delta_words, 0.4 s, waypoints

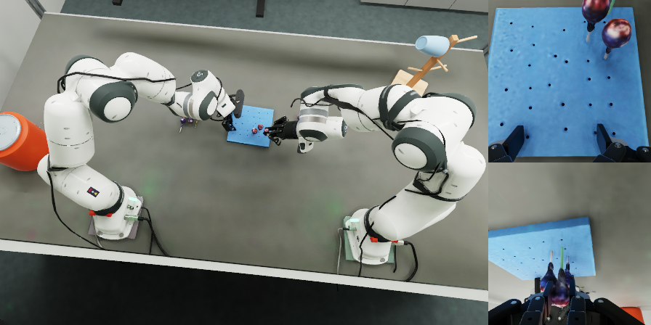R 119 1115 549, -71 65 27, -35 1 -94, 22. L -21 1188 634, 37 93 -5, -14 0 -99, 85. Camera 1206, 2 94 34, 100 -2 0

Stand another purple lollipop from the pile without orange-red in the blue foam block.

R down 16 away 2 tipleft 1 close 22 L left 2 away 1 tipaway 0 close 1
